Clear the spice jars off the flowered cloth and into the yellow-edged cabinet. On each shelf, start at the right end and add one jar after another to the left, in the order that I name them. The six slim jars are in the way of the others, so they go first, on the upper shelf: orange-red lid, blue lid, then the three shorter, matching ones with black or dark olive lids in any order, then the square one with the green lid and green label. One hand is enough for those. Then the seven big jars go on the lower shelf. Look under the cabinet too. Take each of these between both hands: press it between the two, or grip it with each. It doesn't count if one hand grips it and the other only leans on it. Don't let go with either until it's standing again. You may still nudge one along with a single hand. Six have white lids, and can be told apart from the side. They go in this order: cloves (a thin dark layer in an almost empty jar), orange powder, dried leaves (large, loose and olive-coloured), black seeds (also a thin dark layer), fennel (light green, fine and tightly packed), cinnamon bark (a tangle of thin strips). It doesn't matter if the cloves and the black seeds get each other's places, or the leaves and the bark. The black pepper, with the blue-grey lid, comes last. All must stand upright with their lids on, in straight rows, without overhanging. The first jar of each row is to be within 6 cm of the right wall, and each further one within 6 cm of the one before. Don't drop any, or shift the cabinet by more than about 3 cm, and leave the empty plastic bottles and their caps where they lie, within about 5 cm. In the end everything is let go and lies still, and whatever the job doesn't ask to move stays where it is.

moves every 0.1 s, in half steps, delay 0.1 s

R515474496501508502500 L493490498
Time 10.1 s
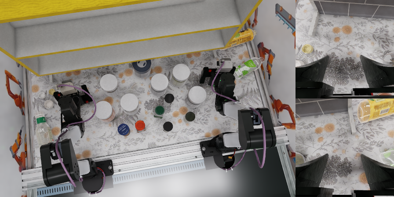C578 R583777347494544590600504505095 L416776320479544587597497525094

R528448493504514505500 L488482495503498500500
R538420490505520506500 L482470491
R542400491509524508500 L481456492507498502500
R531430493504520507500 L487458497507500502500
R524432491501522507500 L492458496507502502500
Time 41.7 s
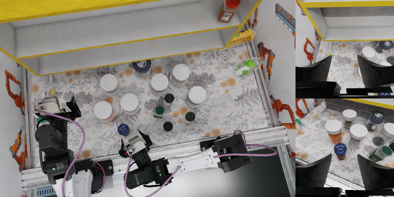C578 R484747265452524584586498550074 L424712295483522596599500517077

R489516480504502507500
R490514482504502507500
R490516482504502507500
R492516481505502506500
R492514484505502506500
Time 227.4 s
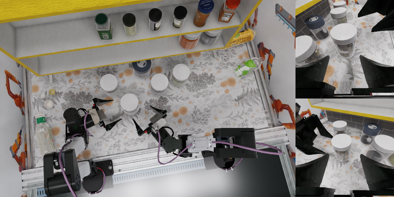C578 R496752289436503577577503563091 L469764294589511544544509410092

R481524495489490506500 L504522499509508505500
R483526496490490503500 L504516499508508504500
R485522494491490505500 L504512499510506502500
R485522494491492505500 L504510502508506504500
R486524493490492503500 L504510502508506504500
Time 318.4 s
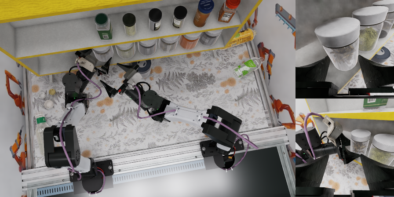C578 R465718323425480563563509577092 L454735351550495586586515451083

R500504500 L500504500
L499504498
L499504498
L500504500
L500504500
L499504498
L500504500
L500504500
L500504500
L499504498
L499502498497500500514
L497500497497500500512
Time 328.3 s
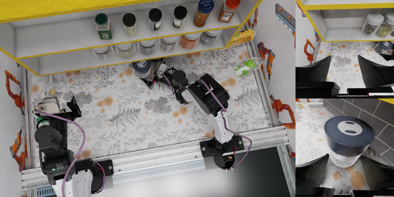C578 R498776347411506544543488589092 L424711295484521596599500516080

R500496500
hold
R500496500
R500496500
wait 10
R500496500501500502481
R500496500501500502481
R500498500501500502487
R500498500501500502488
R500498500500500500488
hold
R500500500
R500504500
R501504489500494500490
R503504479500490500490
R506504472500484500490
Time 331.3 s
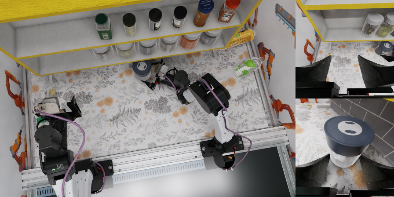C578 R498776343407505535535488593085 L424711295484521596599500516080

R506506466500468497490
R507506474500476497490
R503506479500484497490
R500506484502490499490
R501506489502492499490
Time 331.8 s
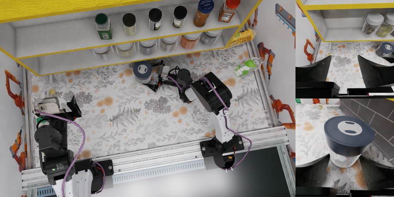C578 R499776339403505524523489597085 L424711295484521596599500516080

R502506493502494499490
R502506493
R502506496
R502506499
R503506500
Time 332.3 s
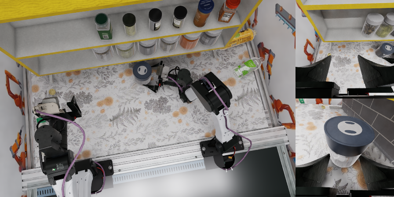C578 R499776338402505521520488597085 L424711295484521596599500516080

R503504500
R501504502
hold
hold
hold
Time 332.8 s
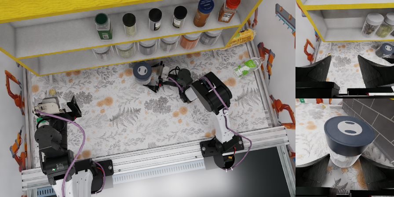C578 R499776338402505521520488597085 L424711295484521596599500516080

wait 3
L518518516502510499500
L538534534500520497500
L550550545497526497500
L560570551495530494500
L564580556493530495500
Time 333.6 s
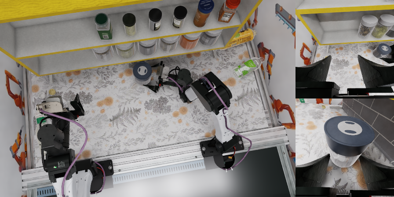C578 R499776338402505521520487597085 L428712299491518598600500509080

L566580555493530495500
L567576551498530494500
L566570546501528494500
L568570542501528494500
L573570538502528493515
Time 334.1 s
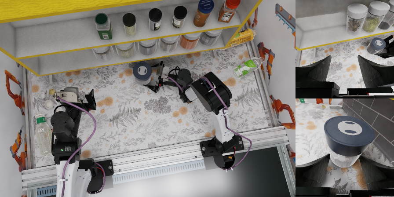C578 R499776338402505521520487597085 L439725309508522597600499492080

L573570536502526493515
L572568531505526493510
L573568528506526492500
L573570526506524492500
L571562520505524491500
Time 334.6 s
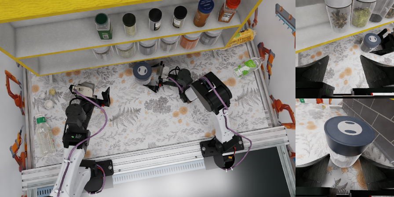C578 R499776338402505521520487597085 L452738316523521595597498477094

L572558518505524491500
L572556516508522491500
L567554509506520492500
L568558507505522491500
L569552508507522489500
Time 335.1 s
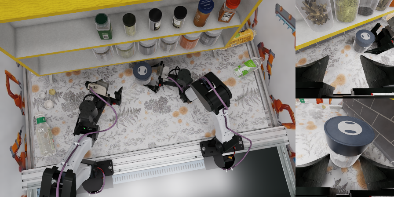C578 R499776338402505521520487597085 L464749322535518592594497465094

L566550505507520489500
L571550501505522491500
L567542502507520489500
L562538503505520491500
L557530503505518491500
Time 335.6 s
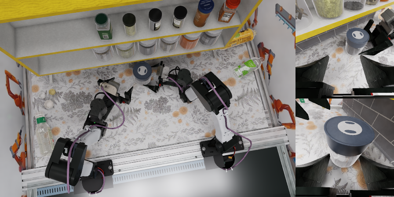C578 R499776338402505521520487597085 L476758325545514588589495455094

L551514505506516492500
L546506506506514492500
L538508502504512492500
L533514499501510494500
L529520497498510494500
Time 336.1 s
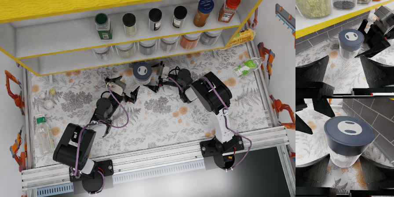C578 R499776338402505521520487597085 L483761328551508586586496449094

L530520496498510494500
L527522496496510495500
L528524493496510495500
L522520492495508497500
L518520490495508497500
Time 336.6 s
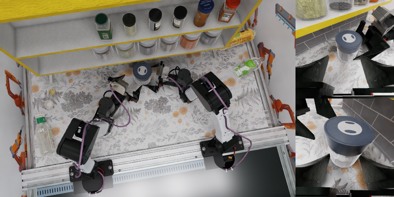C578 R499776338402505521520487597085 L486761329553506584585496447094

L515520490493506498500
L514520489493506498500
L514522489493506498500
L511524488492506499500
L510522490492506499500
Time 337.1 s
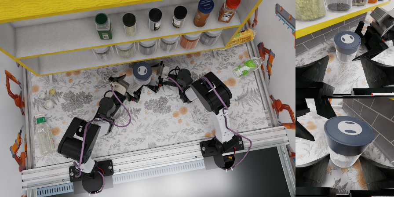C578 R499776338402505521520487597085 L487762329554505584584495446094

L506514492494504499500
L505512493
L501510494
L499508496
L497506497
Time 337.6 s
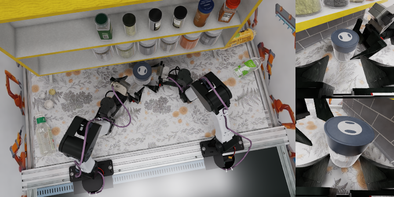C578 R499776338402505521520487597085 L489763328556507583583494444094

L497506497
L497506497
L497506497
L497506497
L497506497
L496506498
L497504497
L497504500
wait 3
R500496500499500498514
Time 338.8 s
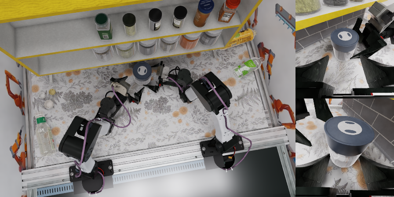C578 R499776338402505521520487597085 L488764328556507582583493444094

R500492500499500498511
R500492500499500498509 L509506514
R497478500505500503500 L519512526
R496474501509500505500 L524512535
R497474500509500505500 L529498541
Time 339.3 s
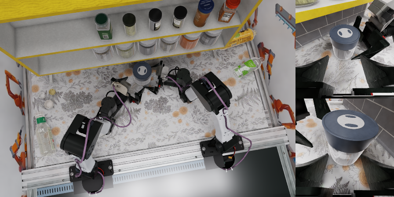C578 R499779337402508520520491598094 L489767328556510582583493444094

R497474500509500505500 L521486532506498498500
R497474500509500505500 L517484527506498498500
R497474500509500505500 L513484525506498498500
R497474500509500505500 L516486529505496496500
R497474500509500505500 L516486529
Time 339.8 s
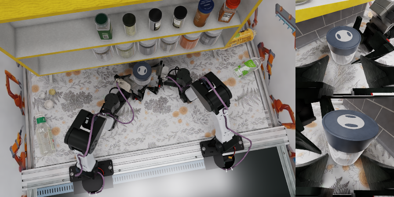C578 R499779337402508520520491598094 L492768332557509581582493443094

R498474501509500505500 L516486529
R497476503508502504500 L514486530
R498476504507502505500 L513488528
R498478504507502505500 L513490528
R497478505505500503500 L511490522
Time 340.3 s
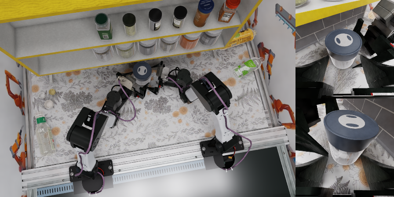C578 R500779337402508521520490597094 L494768335558508581582493443094

R495478504505500503500 L508490519
R497480505 L506490516
R495486504 L506488516
R497494503 L506488516
R497498503 L506486516
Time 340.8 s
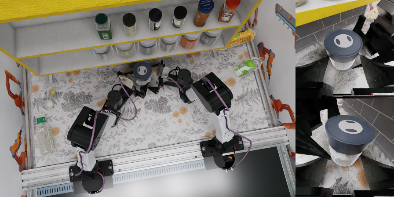C578 R499776337402506521520488597094 L495768336558508581582493443094

R497498503 L505488512
R498498501 L501496507
hold
R497498503
R498498501
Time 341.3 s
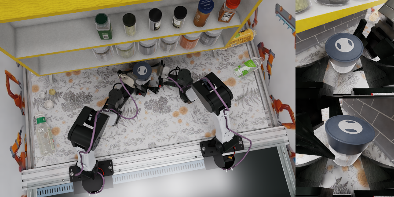C578 R499776338402506521520488597094 L496767338556507583583493444094

hold
hold
hold
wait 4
R500500500500500500478 L500498500501502502479
R500502500500500500478 L500498500501502502479
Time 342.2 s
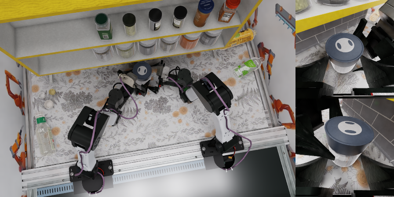C578 R499776338402506521520488597090 L496767338556507583583493445090

R500502500500500500486 L500498500500502500486
R499502498500500500489 L500498500500500500487
R499502498500500500489 L500498500500500500487
R500500500500500500489 L500498500500500500487
R500500500500500500514 L500498500500500500514
R499500498500500500512 L500498500500500500510
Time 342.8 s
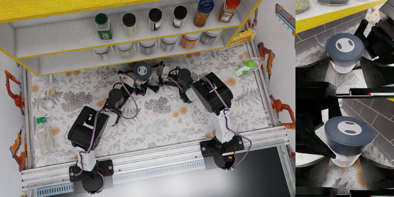C578 R499776338402506521520488597084 L496767338556507583583493445087

R500502500500500500510 L500500500500500500508
L500498500
hold
hold
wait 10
R500502500497500500478 L500498500501500502479
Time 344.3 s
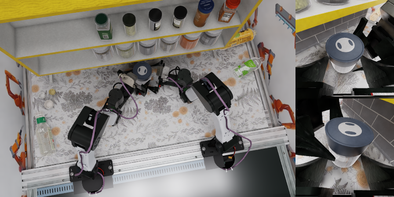C578 R499775338402505521520487597094 L496767338556508583583493445094

R500504500497500500478 L498498501501500502479
R500504500497500500486 L500498500500500500486
R500504500499500498489 L500498500500500500487
R500504500499500498489 L500498500500500500487
R500504500499500498489 L500498500500500500487
R501484492 L500482490
R500466482500500500490 L500468482
R492460455 L490462454
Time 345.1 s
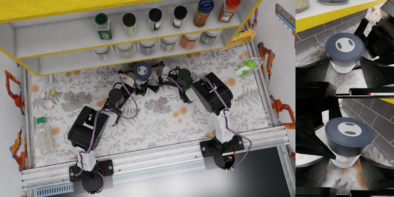C578 R499775338402505521520487597085 L496767338556508583583493445086

R483456429 L482458427503502497490
R485468435 L484468433
R479474437 L476474437505502496490
R472472435500504500490 L471474433507502496490
R471472436 L470472434507504496490
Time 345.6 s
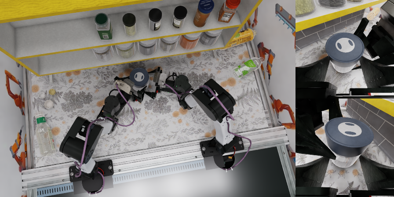C578 R495771327402507521520488597085 L492763327555510583583492445086

R462462438 L460464435511504494490
R455456442504506505490 L455458439513506494490
R451456440504506505490 L454456437515508493490
R444446453502508506490 L445448449516508492490
R436440470502506506490 L440440464518508490490
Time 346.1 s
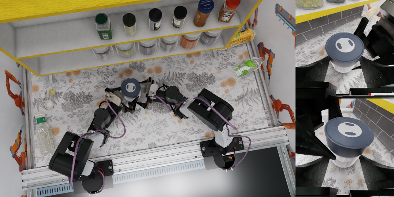C578 R486769315403509521520487597085 L482761315556509583583492445086

R431434479501506507490 L434436474520508489490
R427434493501504507490 L432434486518508490490
R429438499499504506490 L432440493515508490490
R430442503497502505490 L435444499514508491490
R429448499497502505490 L434448495514508491490
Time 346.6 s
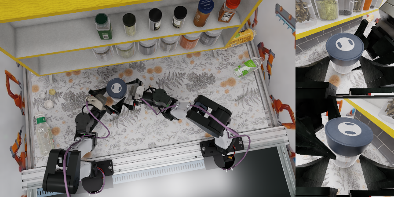C578 R471760313403505523522485596085 L467752313557500582582493443086

R425448497498500507490 L431450492512506493490
R424450493498500510490 L430452487512506495490
R422450487499498511490 L428450482512504498490
R422448484497498513490 L429448480512504498490
R424448483497498513490 L431448479512504498490
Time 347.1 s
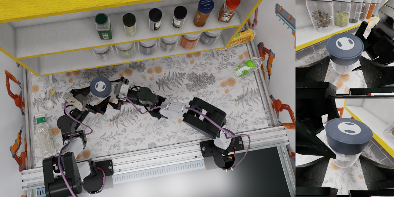C578 R456752312403504523522484596084 L452745312556493582582491443086

R416436483497498513490 L423436478512504498490
R408424482496498514490 L414426477510502500490
R401412490497498515490 L408414485507502499490
R403408499496498514490 L410410494
R413412517495498509490 L419412512
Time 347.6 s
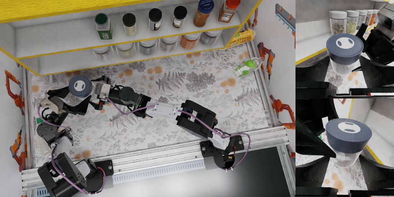C578 R437740311402497521521483596084 L433731309555487583583494444086

R422424531493500504490 L428426528494506499490
R452462524490500498490 L457464523489506496490
R478494508489498496490 L483496511488506495490
R495520497489498493490 L500522500485504491490
R496522495491498495490 L502524499488504492490
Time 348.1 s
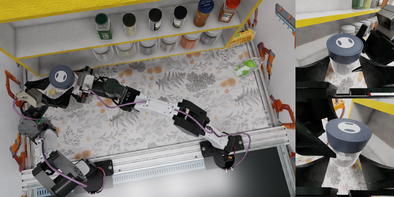C578 R425725315403493521522483596084 L422717313555486582583498444086

R496518495492498496490 L502520499489504493490
R497516497493498498490 L502518499491504495490
R496514498495498497490 L502516499492504496490
R496512498 L502512499495502497490
R496508498 L500510497
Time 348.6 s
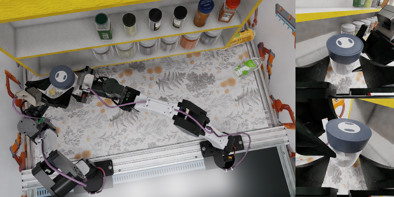C578 R425727315403495522522486596084 L421719314555487582582494444086

R497504497 L503506497
R499502498 L503504497
L503502497
L503502497
L503502497
L503502497
L503502497
L503502497
L503502497
L503502497
L503500497
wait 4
R497502521 L498502520
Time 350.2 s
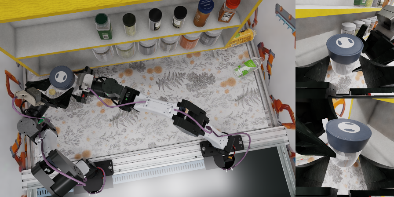C578 R425728314402496521522487597084 L421720314555488583583493444086

R491504543 L493504542
R488510561 L491510564
R491512574 L494512578
R495516579 L496516581
R496518573 L495518576
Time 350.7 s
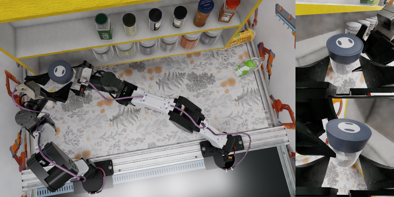C578 R422731322402496520521486597084 L418722321554488583583493445086

R499512555 L500512557
R501508548 L502508550
R501502546 L502502547
R500500547 L501502548
R501502543 L504504546
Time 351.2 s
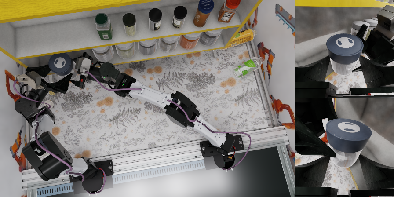C578 R420734332402495520521486597084 L416725331554488583583493445086

R504502533 L505502535
R506506523 L507506525
R505510519 L508510522497502503490
R507514518500502497490 L508514519
R505516519 L507518521497504505490
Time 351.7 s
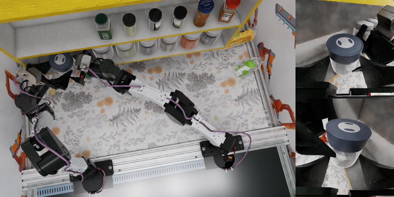C578 R420735335402496520520487597084 L416727334554488583583492445086

R505518519501502494490 L507518521497504505490
R505518519 L508518519497504505490
R506518516 L508518516
R507518515499502496490 L508518516
R506516513499502496490 L510518515
